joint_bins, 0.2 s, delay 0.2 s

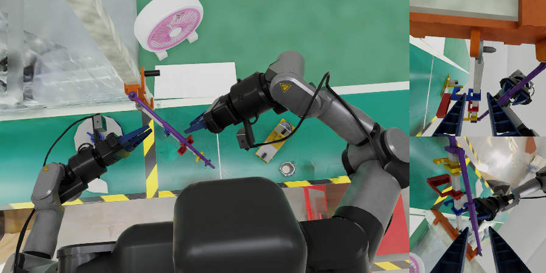R joints -49 -50 35 -107 76 -72 -80, 304 24 288, -20 76 -62, -59 41 69, 32. L joints 4 43 -16 -84 -31 -60 -63, 324 152 181, 48 -88 -1, 10 5 99, 33. Camera 129 3 1147, 17 -1 -99, -8 -100 0

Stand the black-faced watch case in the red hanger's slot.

133 119 128 135 126 127 148 81 128 128 128 128 128 128 128 86
